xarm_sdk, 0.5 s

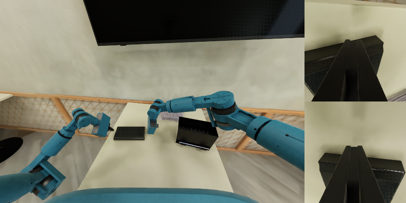R 575 29 51, 17 20 -96, -98 0 -18, 0. L 572 311 51, 36 -27 -89, 93 0 38, 0. Base. Camera 57 0 684, 82 1 -58, 1 -100 0
right.set_servo_cartesian([574.7, 28.5, 51.5, -169.5, 11.6, -87.9])
right.set_gripper_position(0)
left.set_servo_cartesian([572.2, 311.4, 51.0, 157.1, 14.7, 83.7])
left.set_gripper_position(0)
base.move(0.0, 0.0, 0.0)

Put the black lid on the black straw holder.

right.set_servo_cartesian([574.0, 39.4, 28.3, -169.5, 11.6, -87.9])
left.set_servo_cartesian([572.1, 311.7, 26.8, 157.0, 14.6, 83.9])
